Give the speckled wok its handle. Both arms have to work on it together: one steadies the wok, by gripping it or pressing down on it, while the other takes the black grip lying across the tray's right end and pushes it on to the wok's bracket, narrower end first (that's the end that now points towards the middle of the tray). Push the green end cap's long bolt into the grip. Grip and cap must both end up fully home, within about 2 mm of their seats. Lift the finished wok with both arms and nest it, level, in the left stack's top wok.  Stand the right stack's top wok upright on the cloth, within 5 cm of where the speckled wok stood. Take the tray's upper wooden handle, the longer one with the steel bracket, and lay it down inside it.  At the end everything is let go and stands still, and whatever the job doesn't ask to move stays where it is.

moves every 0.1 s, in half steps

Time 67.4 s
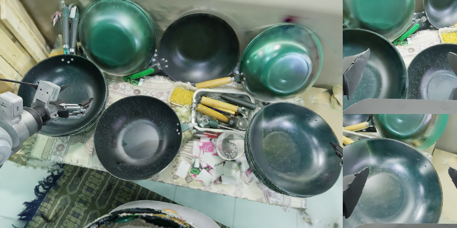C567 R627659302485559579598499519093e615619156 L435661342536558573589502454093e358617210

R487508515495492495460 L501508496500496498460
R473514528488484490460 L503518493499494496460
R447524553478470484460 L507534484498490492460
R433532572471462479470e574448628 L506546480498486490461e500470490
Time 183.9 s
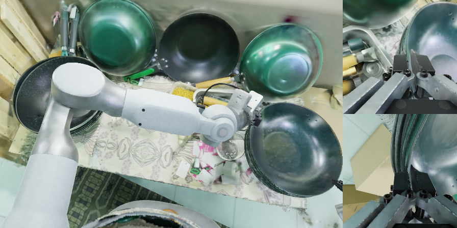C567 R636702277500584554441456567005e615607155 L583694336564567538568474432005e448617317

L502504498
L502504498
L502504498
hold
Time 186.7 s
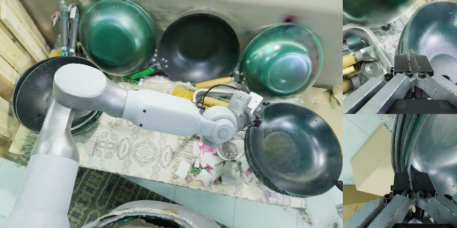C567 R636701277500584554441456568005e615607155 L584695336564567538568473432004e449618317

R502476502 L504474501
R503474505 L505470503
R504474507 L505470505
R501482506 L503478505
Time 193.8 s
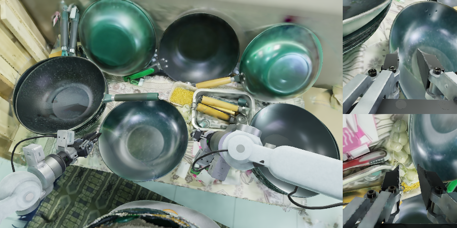C567 R525702320471586541415457530024e623610250 L439700321544558569589466471022e358607210

R587484589455576531514 L496460489502526502500e515500442
R595494601451584532510 L495484493500514502500e509510466
R598496603451584532500 L493494504
R593500600451582532500
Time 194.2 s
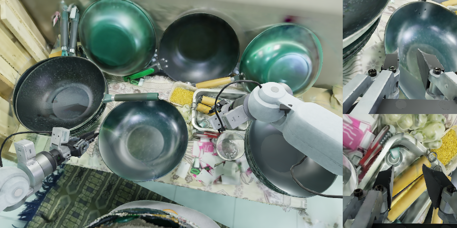C567 R541700337468592524460464584035e622612252 L439696320550558565587466464022e360607204

R595504599451584532500
R584520594455578529500
R572536588458572527500e463520552
R551538563469552520500e466514545
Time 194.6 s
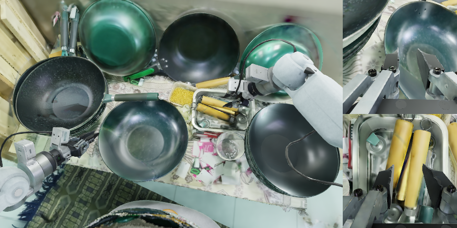C567 R555704354457589514515492599035e617616260 L439696320550558565587466463022e360607203

R544534546480534510500 Le503510493
R521520522491518504500 Le503510493
R508508509498506500500
hold
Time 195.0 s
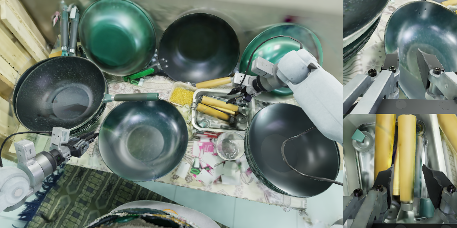C567 R559707358456589513526499597035e614618264 L439696320550558565587466463022e360608203

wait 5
R496522503
R493544504
R491564504500500502500
R493568504
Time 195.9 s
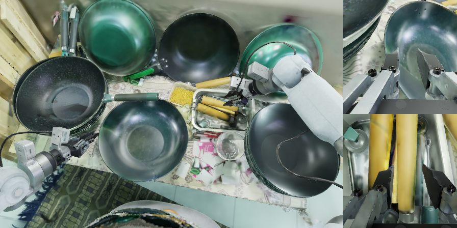C567 R557716359455588513526499597035e612621266 L439696320550558565587466463022e360608203

R494558501e482508520
R490544502e482496522
R498524502500498498475
R502508502500500500475
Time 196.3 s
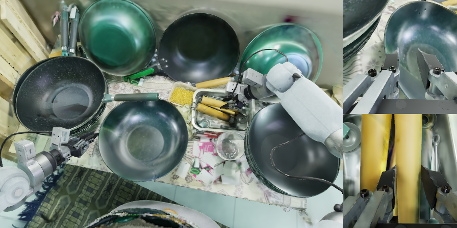C567 R556723359454588513525499597029e609622268 L439696319550558565587466463022e360608203

R504502501500500500482
R502502502500500500483e497492505
R502502502500500498483
hold
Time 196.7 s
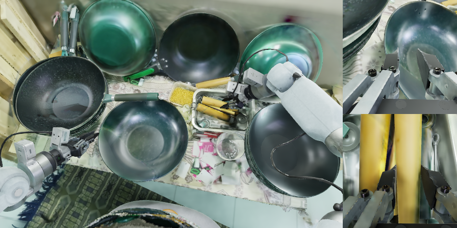C567 R556723360454588513525499597028e609622269 L439696319550558565587466463022e360608203

hold
hold
hold
R498482498
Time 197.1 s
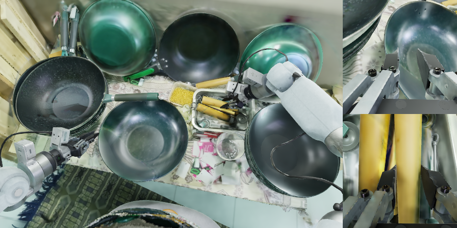C567 R556723360455588513525499597028e609621269 L439696320550558565587466463022e360608203

R495462497
R482428483500496502490
R468404472500492502490
R435412439502480500490e524438477
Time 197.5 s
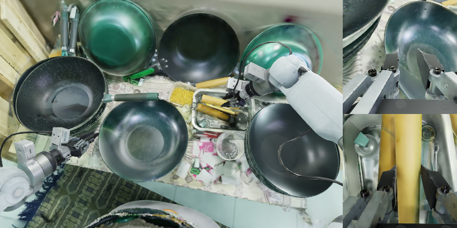C567 R552710355456589511522499598028e613614266 L439696320550558565587466463022e360608203

R411432412502470498490e520444478
R401450391499464496490
R399452392499464496490
R388458406500466498490
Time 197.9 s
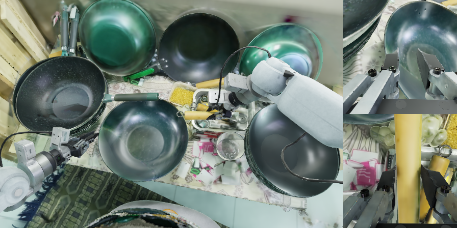C567 R533700335457590501499499600028e614605264 L439696320550558565587466463022e360608203

R379466416500468498490
R367482437500472498490
R359492455502474498490
R354500464500476498490
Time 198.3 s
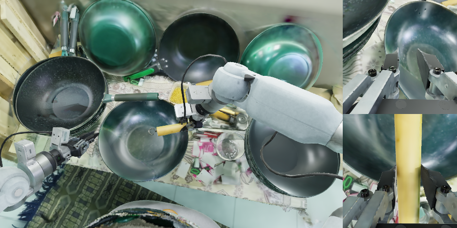C567 R506698324460592493481499598028e604604274 L439696320550558565587466463022e360608203

R355504468500478498490
R365528476500482500490e400506571
R372548480500484500490e394516564
R410576489500490498490
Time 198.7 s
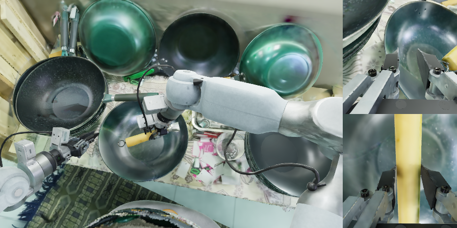C567 R479705319462592489468498595028e585606287 L439696320550558565587466463022e360608203

R436590498
R470580504
R482558500
R493540504
